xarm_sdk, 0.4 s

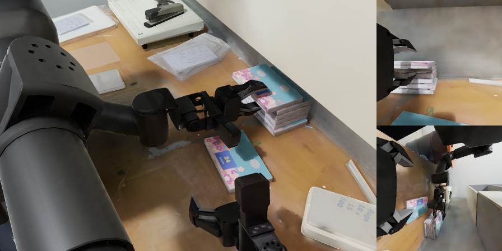R 276 -226 132, 16 95 -26, 99 -17 -1, 106. L 540 3 106, 100 -6 -4, -4 0 -100, 55. Camera 13 -600 727, 34 65 -68, 89 -46 0
right.set_servo_cartesian([276.2, -225.9, 131.6, -178.7, -74.8, 79.2])
right.set_gripper_position(847)
left.set_servo_cartesian([540.4, 3.0, 105.5, -92.5, -0.2, -93.6])
left.set_gripper_position(438)

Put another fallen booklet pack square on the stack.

right.set_servo_cartesian([276.2, -226.0, 131.6, -178.7, -74.8, 79.2])
right.set_gripper_position(848)
left.set_servo_cartesian([510.0, 11.3, 109.0, -93.5, -0.2, -93.0])
left.set_gripper_position(448)
